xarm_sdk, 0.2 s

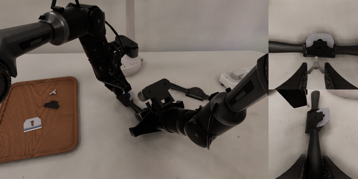R 437 -49 11, 68 50 -54, 59 -81 0, 22. L 494 26 55, 21 -22 -95, -78 -63 -2, 21. Camera -5 -20 468, 77 -1 -64, -1 -100 0
right.set_servo_cartesian([436.9, -49.1, 11.3, -179.5, -57.3, 35.9])
right.set_gripper_position(184)
left.set_servo_cartesian([493.9, 25.9, 55.0, -178.7, -17.7, -51.7])
left.set_gripper_position(177)

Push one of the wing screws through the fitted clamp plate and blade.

right.set_servo_cartesian([436.6, -49.3, 11.1, -179.4, -57.4, 35.8])
right.set_gripper_position(141)
left.set_servo_cartesian([493.2, 17.9, 51.1, -178.3, -17.5, -52.5])
left.set_gripper_position(121)
